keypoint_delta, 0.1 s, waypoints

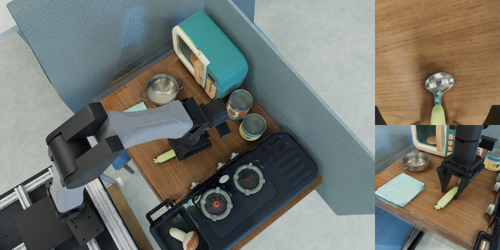R -41 874 194, -2 100 -1, 44 0 -90, 43. Camera 889, 0 95 30, 100 0 0

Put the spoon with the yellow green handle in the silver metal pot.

R499500500521501460482501538
